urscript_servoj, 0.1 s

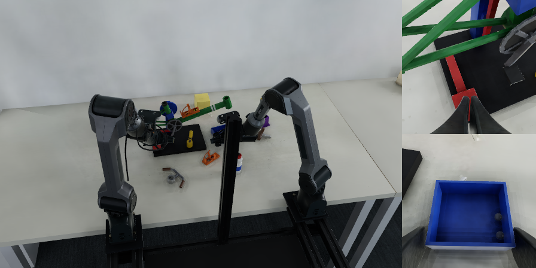R joints 35 117 -43 32 -29 -13, 386 -105 17, 72 16 -68, 21 -98 0, 79. L joints -22 94 -32 2 -10 -3, 337 171 83, 63 -23 -75, -34 -94 0, 0. Camera -688 184 1000, 74 -13 -66, -16 -99 2
servoj([0.6078, 2.0487, -0.7476, 0.5643, -0.5130, -0.2212]) # right
rq_move(52) # right
servoj([-0.3778, 1.6370, -0.5530, 0.0400, -0.1754, -0.0439]) # left
rq_move(255) # left

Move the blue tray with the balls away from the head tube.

servoj([0.6001, 2.0475, -0.7499, 0.5470, -0.5166, -0.2091]) # right
rq_move(158) # right
